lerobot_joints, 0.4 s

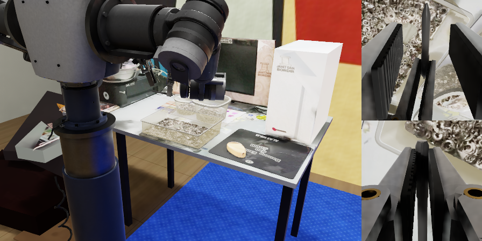R joints -47 111 71 -82 8 119 97, 482 18 151, 9 23 -97, -89 -41 -18, 7. L joints 29 103 -62 -86 145 -124 11, 449 87 197, 14 -28 -95, 90 44 0, 30. Camera -541 -698 539, 78 50 -39, 54 -84 0
{"right_j1.pos": -46.6, "right_j2.pos": 111.4, "right_j3.pos": 71.4, "right_j4.pos": -82.2, "right_j5.pos": 8.3, "right_j6.pos": 118.7, "right_j7.pos": 96.8, "right_grip.pos": 10, "left_j1.pos": 29.4, "left_j2.pos": 103.2, "left_j3.pos": -62.5, "left_j4.pos": -86.2, "left_j5.pos": 145.2, "left_j6.pos": -124.4, "left_j7.pos": 10.9, "left_grip.pos": 40}

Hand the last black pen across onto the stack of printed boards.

{"right_j1.pos": -46.6, "right_j2.pos": 111.4, "right_j3.pos": 71.4, "right_j4.pos": -82.2, "right_j5.pos": 8.3, "right_j6.pos": 118.7, "right_j7.pos": 96.8, "right_grip.pos": 3, "left_j1.pos": 33.4, "left_j2.pos": 101.1, "left_j3.pos": -57.9, "left_j4.pos": -84.2, "left_j5.pos": 145.3, "left_j6.pos": -117.0, "left_j7.pos": 11.5, "left_grip.pos": 42}
